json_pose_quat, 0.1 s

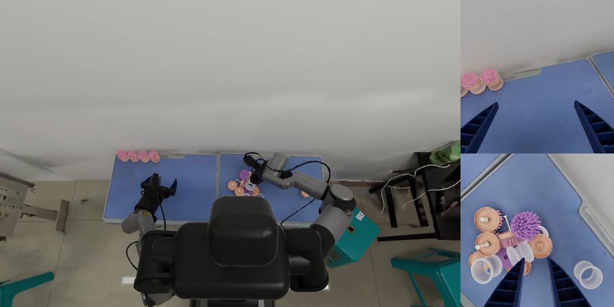R 374 -128 122, 20 22 -95, 74 -67 1, 30. L 342 323 183, 80 -19 -56, -24 -97 -1, 102. Camera 19 -4 1364, 36 0 -93, -1 -100 -1
{"right": {"position": [0.374, -0.128, 0.122], "rotation": [0.058, -0.903, -0.403, -0.139], "gripper": 0.030}, "left": {"position": [0.342, 0.323, 0.183], "rotation": [0.052, 0.877, -0.109, 0.465], "gripper": 0.102}}

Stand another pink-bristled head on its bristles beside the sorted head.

{"right": {"position": [0.362, -0.092, 0.123], "rotation": [0.050, -0.903, -0.409, -0.126], "gripper": 0.029}}
